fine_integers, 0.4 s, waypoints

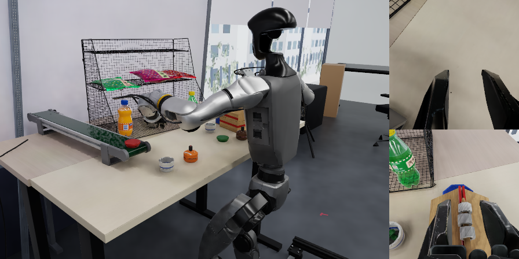R 283 -283 170, 83 -28 -48, -32 -95 0, 27. L 345 170 103, 35 -62 -70, -87 -49 -1, 28. Camera -401 902 443, 59 -75 -32, -78 -62 1
28267,-28318,16996,25355,-4126,15103,2665,34521,17030,10315,22377,-13074,9378,2819

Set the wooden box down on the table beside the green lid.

28193,-28474,16667,25377,-4082,14954,2655,34523,17025,10318,22391,-13070,9398,2926
